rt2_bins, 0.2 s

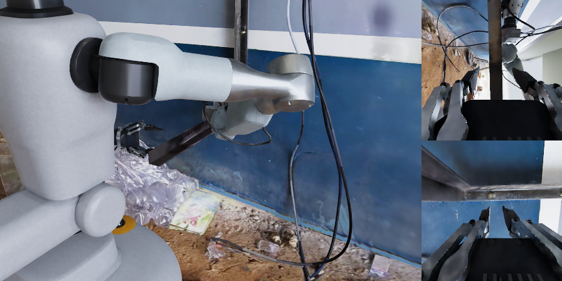R 701 -64 518, 94 34 0, 0 0 100, 26. L 334 17 449, 45 -89 0, 0 0 100, 70. Camera -478 -712 955, 75 50 -42, 56 -83 0

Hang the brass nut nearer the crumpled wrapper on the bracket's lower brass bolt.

0 128 128 128 128 128 128 179 128 129 128 128 128 128 63
